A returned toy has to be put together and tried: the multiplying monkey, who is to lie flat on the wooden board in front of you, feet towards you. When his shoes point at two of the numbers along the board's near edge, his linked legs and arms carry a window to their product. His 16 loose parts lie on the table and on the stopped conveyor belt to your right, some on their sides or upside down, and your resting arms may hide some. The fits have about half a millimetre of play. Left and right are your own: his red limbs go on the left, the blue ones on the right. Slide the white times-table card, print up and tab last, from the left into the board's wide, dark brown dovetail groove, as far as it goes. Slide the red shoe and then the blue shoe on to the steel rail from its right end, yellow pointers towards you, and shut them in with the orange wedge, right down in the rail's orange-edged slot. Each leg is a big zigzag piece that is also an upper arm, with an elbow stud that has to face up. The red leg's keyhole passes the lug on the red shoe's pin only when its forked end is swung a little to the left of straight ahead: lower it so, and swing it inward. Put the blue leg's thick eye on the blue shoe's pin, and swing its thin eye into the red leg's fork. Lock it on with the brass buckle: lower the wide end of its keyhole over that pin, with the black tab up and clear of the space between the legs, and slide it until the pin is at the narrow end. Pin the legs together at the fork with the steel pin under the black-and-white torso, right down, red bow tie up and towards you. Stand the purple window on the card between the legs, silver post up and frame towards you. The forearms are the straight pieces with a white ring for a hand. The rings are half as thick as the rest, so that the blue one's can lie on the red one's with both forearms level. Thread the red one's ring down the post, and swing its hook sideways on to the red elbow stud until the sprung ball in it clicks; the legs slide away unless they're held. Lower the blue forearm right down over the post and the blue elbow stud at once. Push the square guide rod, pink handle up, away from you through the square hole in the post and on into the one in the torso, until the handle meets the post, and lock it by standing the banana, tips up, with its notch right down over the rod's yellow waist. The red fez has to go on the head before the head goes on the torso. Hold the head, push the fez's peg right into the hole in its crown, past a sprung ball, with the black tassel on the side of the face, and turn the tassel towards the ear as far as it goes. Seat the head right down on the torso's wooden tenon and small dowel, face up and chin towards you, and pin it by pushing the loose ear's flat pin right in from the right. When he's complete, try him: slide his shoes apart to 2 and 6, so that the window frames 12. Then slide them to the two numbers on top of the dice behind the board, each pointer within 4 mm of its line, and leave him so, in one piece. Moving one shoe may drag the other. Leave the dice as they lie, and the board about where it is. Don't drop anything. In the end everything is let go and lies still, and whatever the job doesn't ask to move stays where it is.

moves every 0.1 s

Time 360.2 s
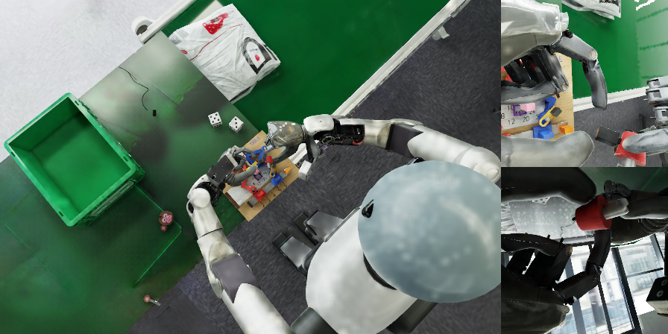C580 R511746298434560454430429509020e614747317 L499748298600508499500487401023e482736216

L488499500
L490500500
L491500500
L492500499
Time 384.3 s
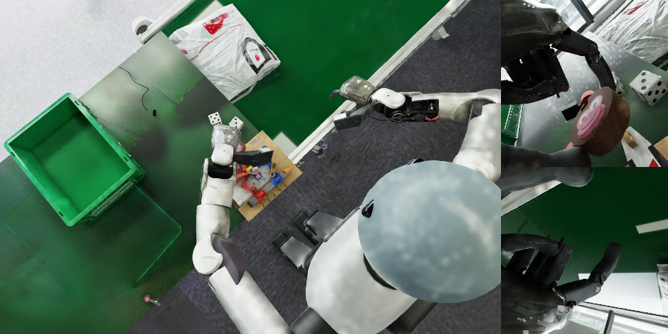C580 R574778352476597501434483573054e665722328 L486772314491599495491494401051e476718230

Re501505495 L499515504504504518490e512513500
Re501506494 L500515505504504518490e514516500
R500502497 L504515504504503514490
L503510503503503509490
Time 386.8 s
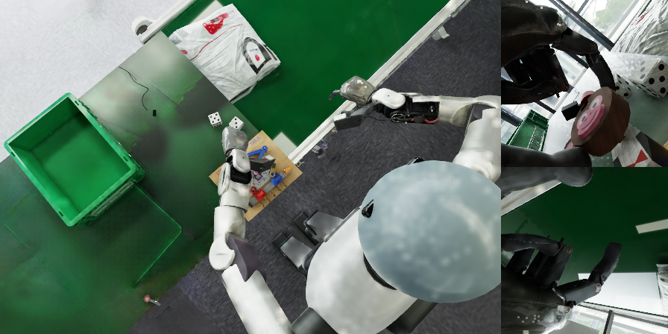C580 R575778352476597501434483573054e665725325 L485785316462592506484499401051e485726230

hold
L500501500
L499503500
L499503500
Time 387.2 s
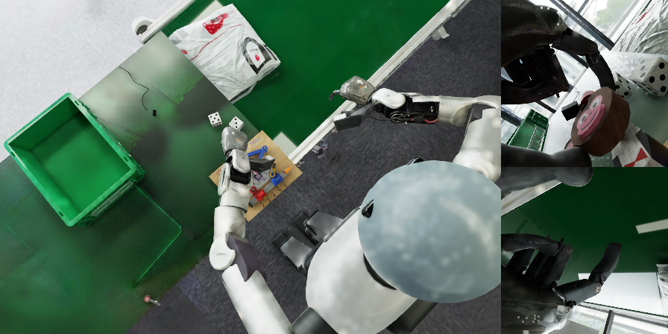C580 R575778352476597501434483573054e665725325 L485785316462592506485500401051e485726230

hold
L500501500
L500502500
L501502500
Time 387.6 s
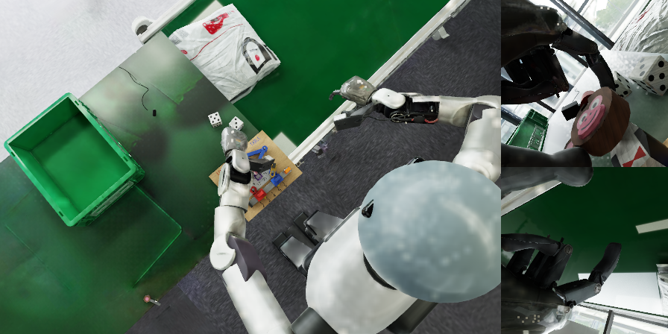C580 R575778352476597501434483573054e665725325 L485786316462592505485499401051e486726230

L501502500
L500503500
L500504500
L500503500
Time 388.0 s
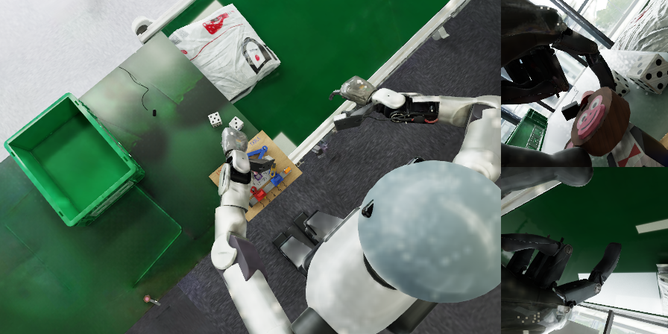C580 R575778352476597501434483573054e665725325 L485787316462592505485499401051e486727230

hold
hold
hold
L500502500
L500504500
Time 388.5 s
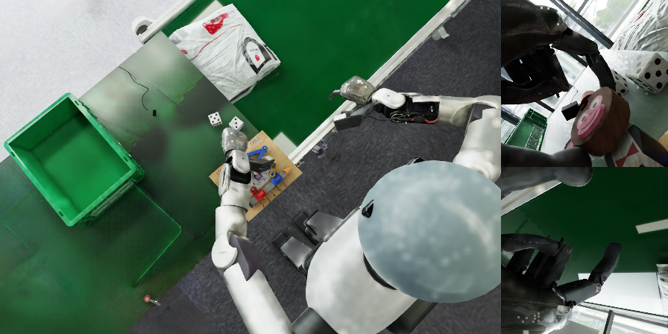C580 R575778352476597501434483573054e665725325 L485787316462592506485500401051e487727231

L500504500
L500503500
L500503500
L500502500
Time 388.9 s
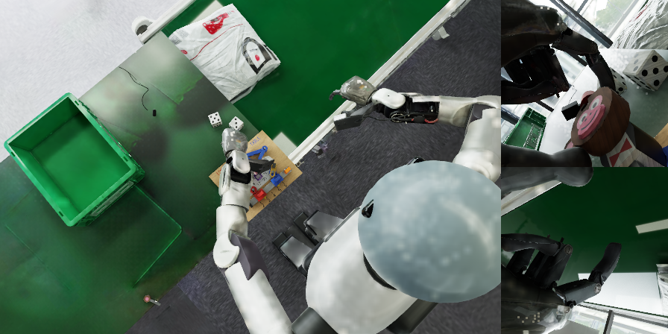C580 R575778352476597501434483573054e665725325 L485789316462592506485500401051e488727231

hold
hold
hold
L500500500500500500521
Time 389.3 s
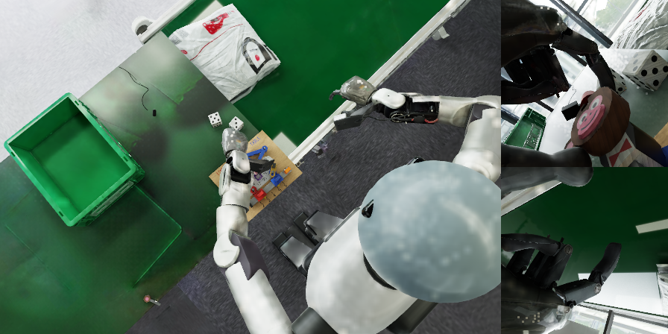C580 R575778352476597501434483573054e665725325 L485789316462592506485500401051e488727231

L500500500500500500521
L500500500500500500517
L500500500500500500505
hold
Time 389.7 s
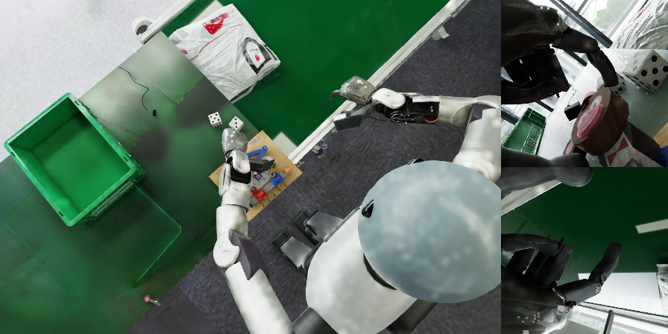C580 R575778352476597501434483573054e665725325 L485789316462592506485500401063e487727231

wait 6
L503486499
L506471499
L496472489503495499500
L485481478505490498500
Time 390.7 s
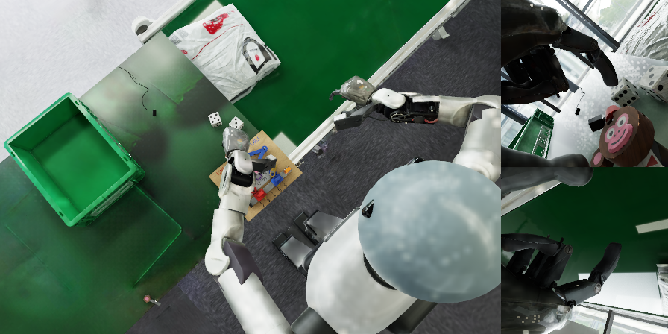C580 R575778352476597501434483573054e665725325 L485780313462592506489502401063e481728226

L479497468504487496500
L480504468504487495500
L483506472503489496500
L484505472504489497500e499518467
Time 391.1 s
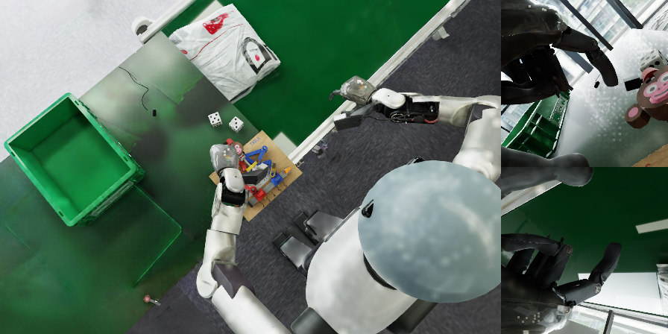C580 R575778352476597501434483573054e665725325 L478780302466594505506508401063e476735212

L482505470505487496500e500519465
L484507471503488496500
L484506471503489497500
L483505470504488496500
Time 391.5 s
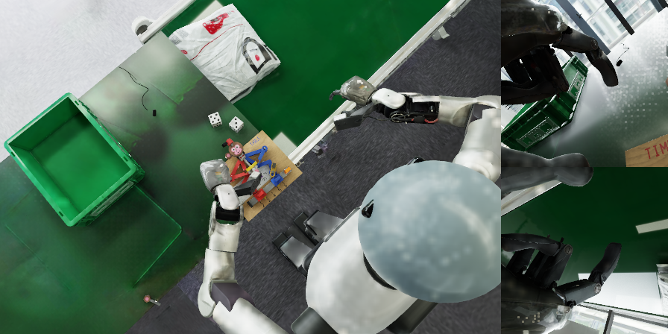C580 R575778352476597501434483573054e665725325 L471781291469595506524514404063e476740199

L483506471503489496500
L483505472504489497500
L482505470505487496500
L484506471503488496500e514512473
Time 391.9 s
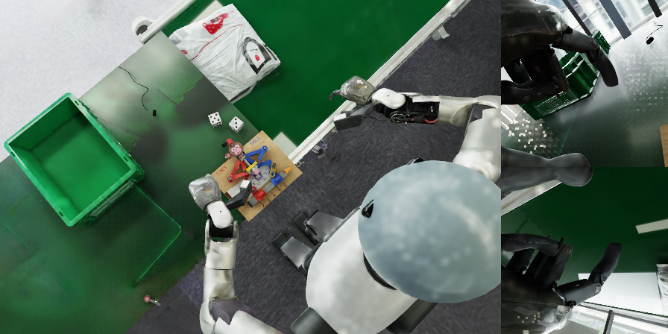C580 R575778352476597501434483573054e665725325 L464783279473596507541518410063e477744187

L484506471503489497500e517512474
L485506470504488496500
L485505472503489496500
L484505472504489496500
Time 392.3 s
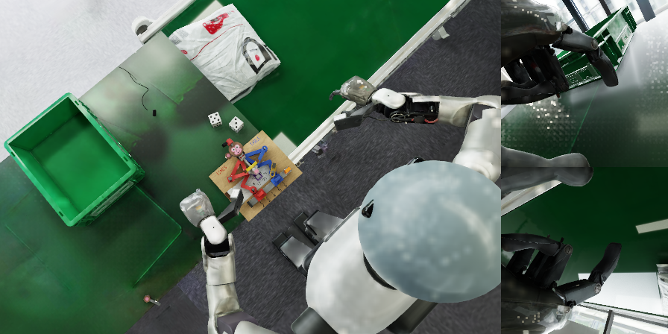C580 R575778352476597501434483573054e665725325 L458785269477597508555520419063e483747177

L482504470505487497500e519508477
L484505471503488497500e522509482
L487506473503489496500
L484505471504488496500
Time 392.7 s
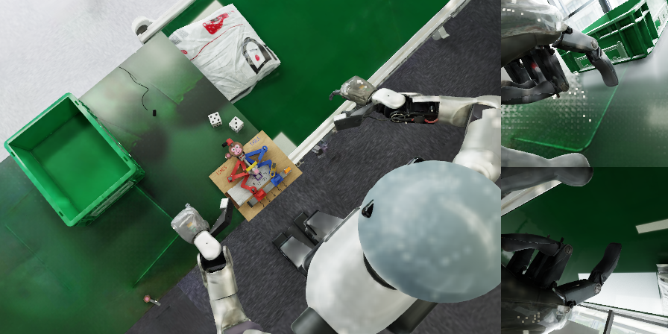C580 R575778352476597501434483573054e665725325 L451786257480597510569522431063e489749169

L484504472504488497500
L484504472504488497500e521505488
L483505470504488496500e524506490
L486506473504489496500
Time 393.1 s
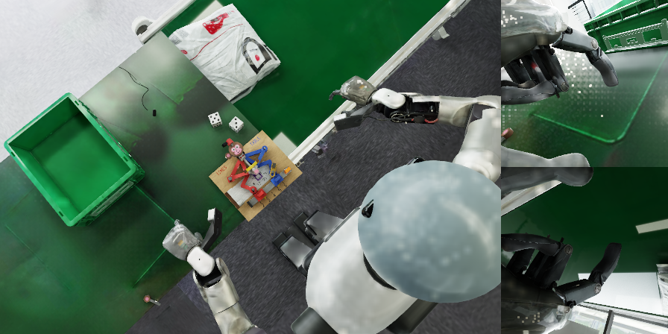C580 R575778352476597501434483573054e665725325 L444788246482598513581522445063e496750164

L485504473504489496500
L483505470504487496500
L484505472503488497500e517504497
L485505473503489497496e518505500
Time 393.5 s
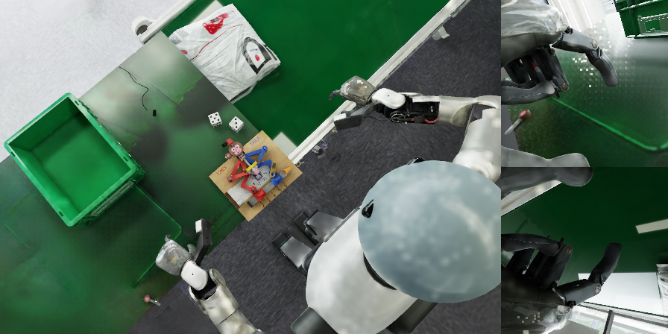C580 R575778352476597501434483573054e665725325 L437789235484598516589521460063e501751161

L484505471505487496500
L485505473504488496500
L485505473504488496500
L482504471505487497500
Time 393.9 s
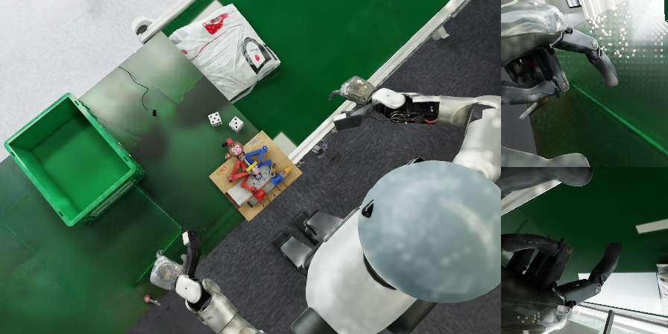C580 R575778352476597501434483573054e665725325 L430791224487597520596518478063e504751160

L484504472503489497500e509503504
L485504473503489497500e508503507
L483504472505487496500
L483503474505488497500
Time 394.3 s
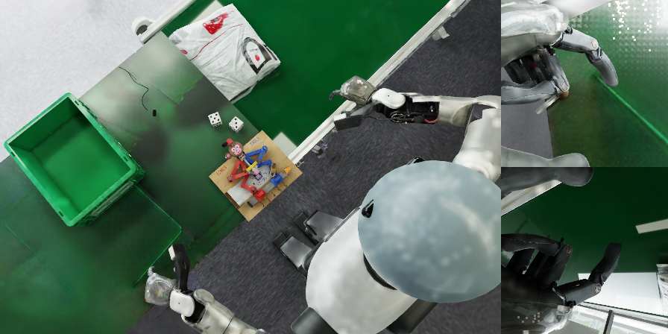C580 R575778352476597501434483573054e665725325 L424793212488597523599514495063e507752161

L482503474504488497500
L482503472505487497500
L483502475504489497500
L483502474504489497495
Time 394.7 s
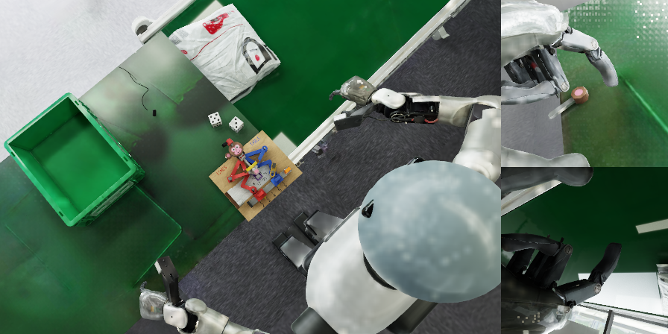C580 R575778352476597501434483573054e665725325 L417795202489596527599508512062e505752162

L481502473504488497495e495502510
L483501475504489498500e495502511
L490500488503494499500
L492500490502495499500
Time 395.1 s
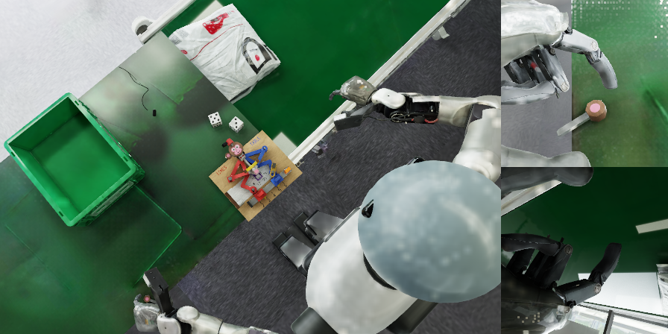C580 R575778352476597501434483573054e665725325 L412796193488595529597505525059e504752164

L491500488503494499500
L490500487502494499500
L492500489502495499500
L493499492502496499500
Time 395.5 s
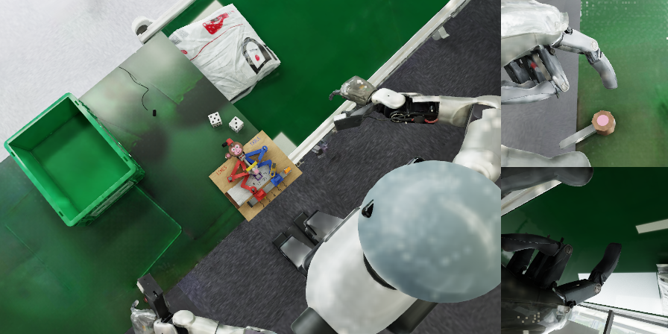C580 R575778352476597501434483573054e665725325 L409797189488594531595502532059e502752165

L494499493501497499500e497501507
L494498495e497501508
L495499497502497500500
L496500496501497500500
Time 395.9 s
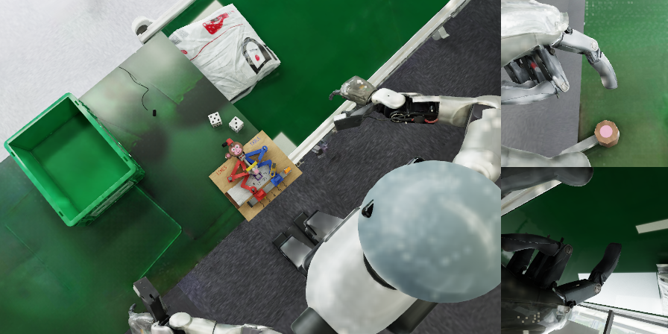C580 R575778352476597501434483573054e665725325 L408797187488594531594501535059e501752167

L496500495501497500500
L497499496
L497498498
L498498499
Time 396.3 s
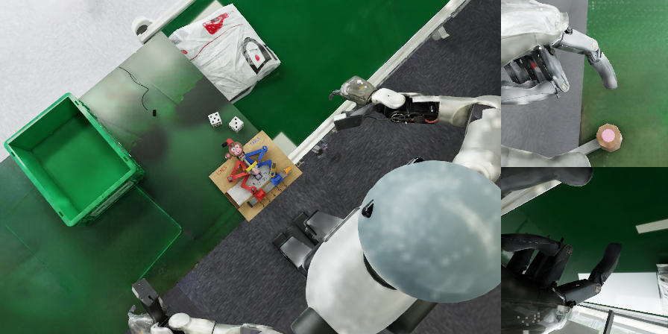C580 R575778352476597501434483573055e665725325 L407797186487594532593500536059e501752167

L498498499
L498499499
L498499499
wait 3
L499507502500501500481
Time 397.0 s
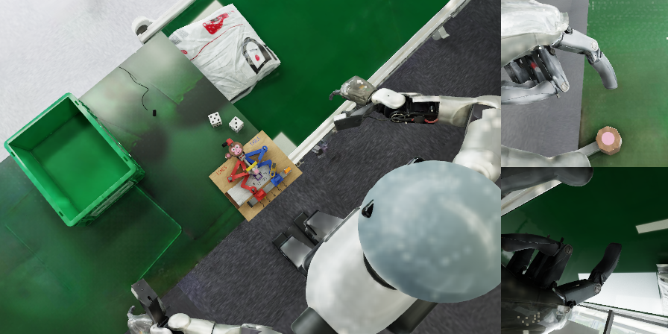C580 R575778352476597501434483573055e665725325 L407797186487594532593501537054e500752168

L498515505501501500481
L499517506500501500488
L499516506500501500495
L499511504
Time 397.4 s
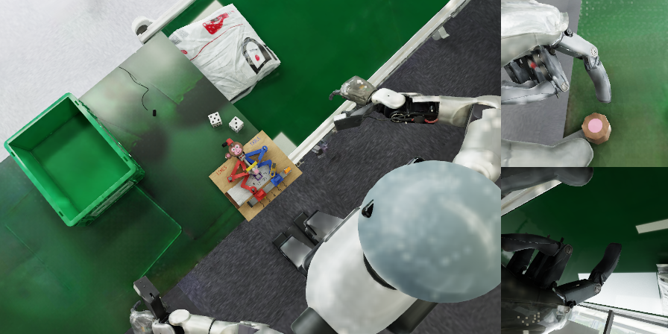C580 R575778352476597501434483573055e665725325 L406803187487593533593500536035e498752169

L500506502
L500504500499500500488
L500504500499500500488
L500502501500500500476
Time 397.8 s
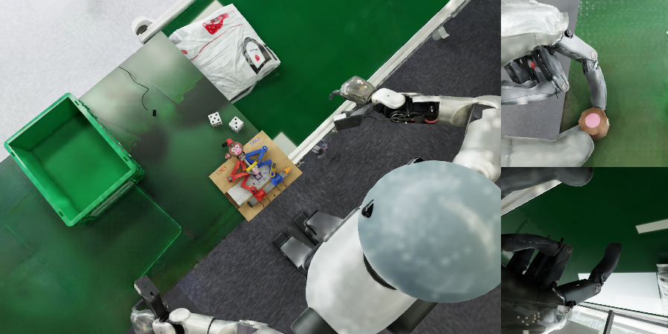C580 R575778352476597501434483573055e665725325 L406805187487594533593501536021e497752170

L500501501500501500480
L500501501500501500483
L500501500500500500483
L501501501500500499484
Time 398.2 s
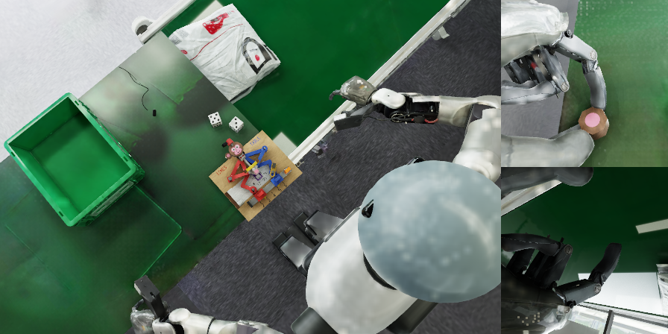C580 R575778352476597501434483573055e665725325 L406805187487594533593501536020e497752170

L501492501
L501483501
L500478499
L501479498
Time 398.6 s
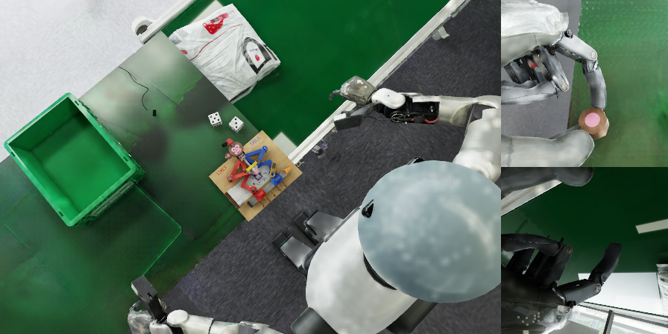C580 R575778352476597501434483573055e665725325 L406798188488594533594500535020e499752169

L501488498
L501497499
hold
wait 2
L503502514500496500490
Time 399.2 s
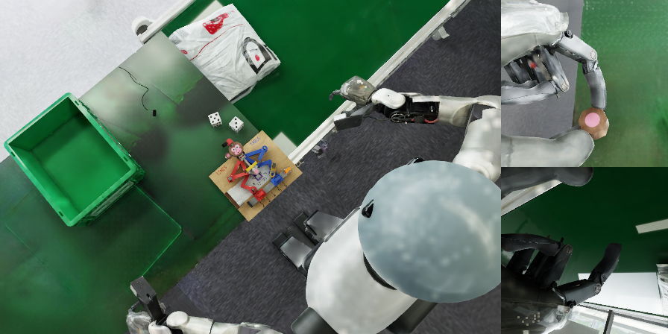C580 R575778352476597501434483573055e665725325 L406797188487594532593500537020e500752169

L505503528499491501490
L506503540501491501490
L504501528501495500490
L503500527501495500490e505501536
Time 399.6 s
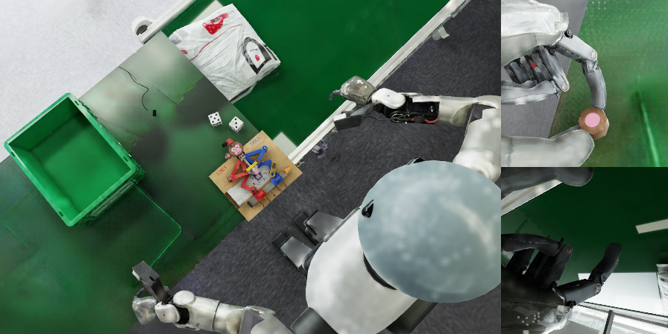C580 R575778352476597501434483573055e665725325 L408798199483594529588501547020e502754180

L503501532500491501490e507500545
L506502543502490500490
L504501528501495500490
L503501526501495500490
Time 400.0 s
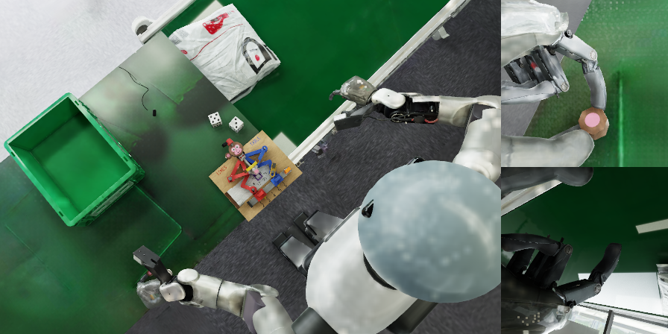C580 R575778352476597501434483573055e665725325 L410799211479594527582502557020e504753194

L504502525500493500490e502493534
L505502530501495500490e502491535
L503501525502495500490
L502501518501496500490
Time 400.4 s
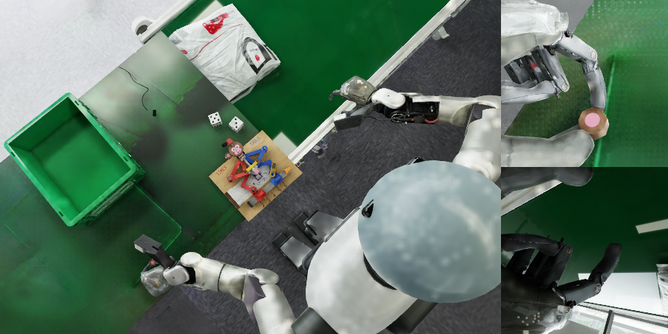C580 R575778352476597501434483573055e665725325 L411799220477594526577502563020e505751204

L501500512
L501504508500499500490
L500506505
L500507504
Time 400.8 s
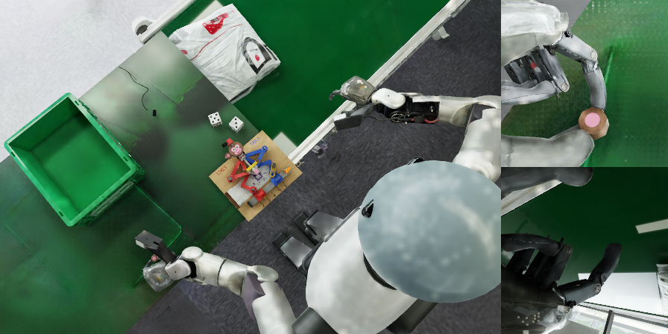C580 R575778352476597501434483573055e665725325 L412802223477594525576501565020e504750206

L499505502500499500490
L499504502
L499504502
L499505502
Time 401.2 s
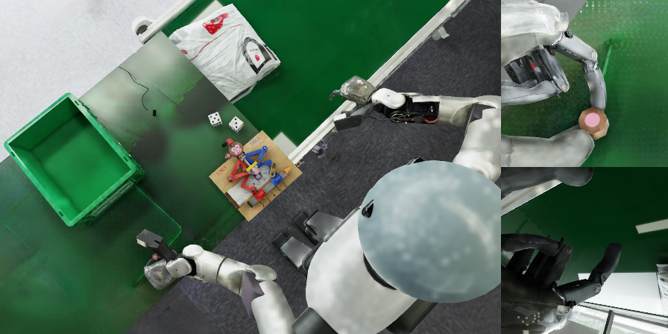C580 R575778352476597501434483573055e665725325 L412804224477594525575501566020e503750207

L498503501
hold
hold
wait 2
L499502500500499501490
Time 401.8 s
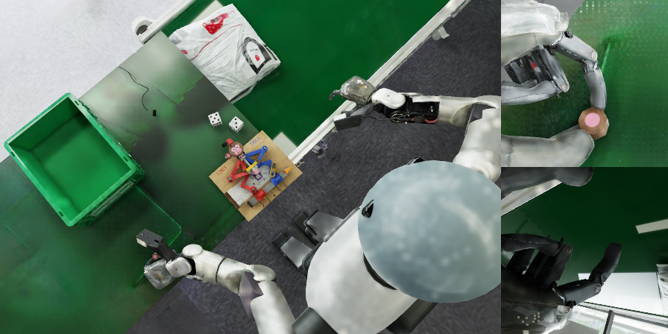C580 R575778352476597501434483573055e665725325 L412804224476594525575502566020e502749207

L500505500
L500504500
L500501500500500500514
L501501500500500499508
